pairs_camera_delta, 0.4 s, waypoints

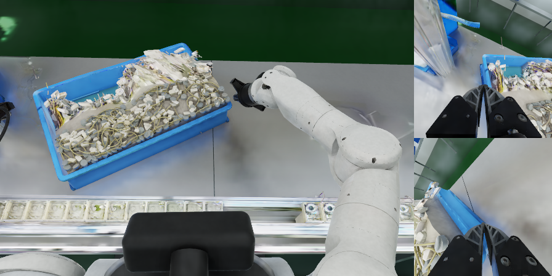R 103 -138 999, -35 -3 94, 75 60 29, 0. L -566 -63 791, -5 -16 99, 91 -40 -2, 0. Camera 850, 3 -55 -84

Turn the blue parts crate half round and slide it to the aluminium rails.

R: position x=-21 y=-3 z=+13 rotation rx=+0.5 ry=-2.4 rz=-0.4 | L: position x=+0 y=+0 z=+0 rotation rx=+0.0 ry=+0.1 rz=+0.0
